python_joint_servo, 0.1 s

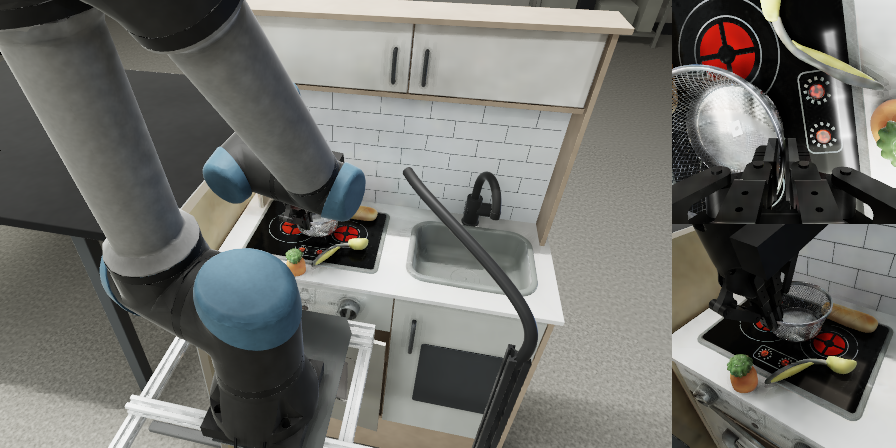R joints -197 -96 153 -161 -88 83, 353 38 69, 24 -5 -97, -96 16 -24, 5. Camera -345 -182 632, 77 17 -62, 22 -98 0
arm.servo_j([-3.443, -1.683, 2.671, -2.805, -1.541, 1.443])
arm.gripper.move(0.005)

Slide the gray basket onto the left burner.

arm.servo_j([-3.444, -1.687, 2.667, -2.803, -1.541, 1.444])
arm.gripper.move(0.000)
